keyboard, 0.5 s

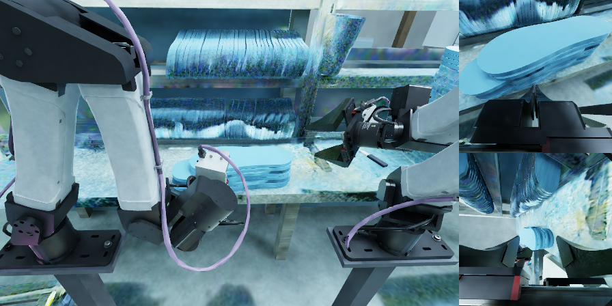R 224 300 507, -64 31 70, 47 88 4, 87. L -22 392 404, 28 20 94, 96 4 -29, 0. Camera 407, 1 56 83, 100 -1 0

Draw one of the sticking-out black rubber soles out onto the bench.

L> d1 s1
